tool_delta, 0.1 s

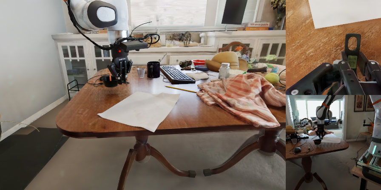R -101 201 691, 0 100 1, -62 1 -78, 23. Camera 265, -1 37 93, 100 2 0

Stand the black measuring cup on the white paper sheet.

R501506480499501500477
